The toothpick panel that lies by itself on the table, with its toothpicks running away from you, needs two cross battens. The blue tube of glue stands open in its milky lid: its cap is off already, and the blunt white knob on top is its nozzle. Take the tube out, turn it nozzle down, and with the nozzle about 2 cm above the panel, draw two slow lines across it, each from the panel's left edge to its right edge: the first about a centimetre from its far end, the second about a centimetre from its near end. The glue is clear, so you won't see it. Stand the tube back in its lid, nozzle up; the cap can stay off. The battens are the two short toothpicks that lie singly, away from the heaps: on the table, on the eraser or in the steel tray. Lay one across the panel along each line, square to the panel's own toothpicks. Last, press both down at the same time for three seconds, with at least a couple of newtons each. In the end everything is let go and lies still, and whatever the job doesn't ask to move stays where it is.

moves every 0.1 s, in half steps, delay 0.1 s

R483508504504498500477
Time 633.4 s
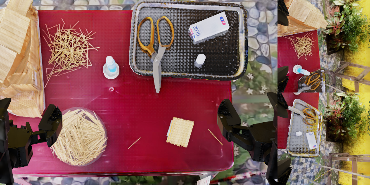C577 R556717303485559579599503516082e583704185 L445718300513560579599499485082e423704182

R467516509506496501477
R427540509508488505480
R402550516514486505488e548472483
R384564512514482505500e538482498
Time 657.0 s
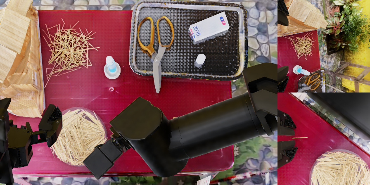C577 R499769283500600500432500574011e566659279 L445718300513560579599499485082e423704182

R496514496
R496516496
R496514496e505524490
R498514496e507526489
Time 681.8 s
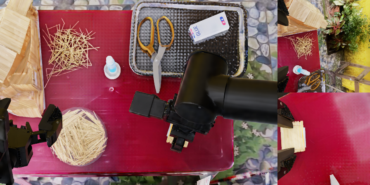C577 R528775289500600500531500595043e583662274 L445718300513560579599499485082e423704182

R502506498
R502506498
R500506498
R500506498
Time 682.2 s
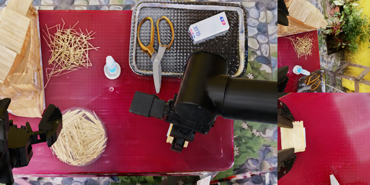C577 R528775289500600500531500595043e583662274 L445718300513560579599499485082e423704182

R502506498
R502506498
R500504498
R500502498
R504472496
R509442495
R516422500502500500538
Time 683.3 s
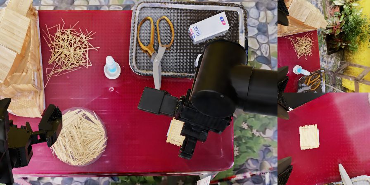C577 R532759287500600500531500595080e591654273 L445718300513560579599499485082e423704182

R502494502e500484504
hold
hold
hold
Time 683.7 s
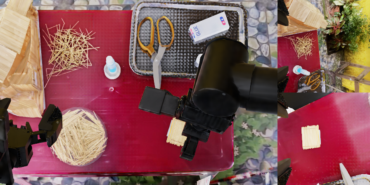C577 R533757287501600500531500595082e591651274 L445718300513560579599499485082e423704182

hold
hold
hold
hold
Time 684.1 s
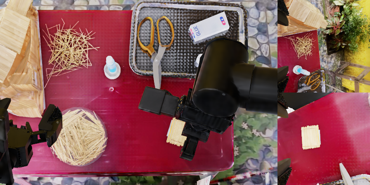C577 R533757287501600500531500595082e591651274 L445718300513560579599499485082e423704182

hold
hold
hold
hold
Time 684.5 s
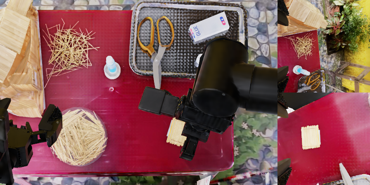C577 R533757287501600500531500595082e591651274 L445718300513560579599499485082e423704182

hold
hold
hold
hold
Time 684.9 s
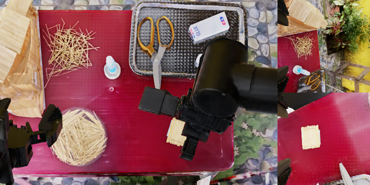C577 R533757287501600500531500595082e591651274 L445718300513560579599499485082e423704182

done
